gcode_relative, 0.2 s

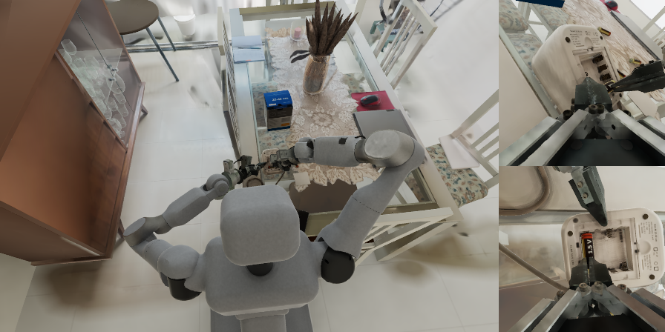R 509 -141 52, 34 30 -89, 93 2 36, 5. L 531 -95 54, 53 -76 -36, -60 -64 47, 0. Camera -155 23 1143, 53 -3 -85, -9 -100 -3

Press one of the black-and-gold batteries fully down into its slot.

T1 G91 G1 X1.7 Y0.0 Z-7.0 A0.0 B0.0 C0.0 S5.6
T2 G91 G1 X0.0 Y-0.3 Z0.0
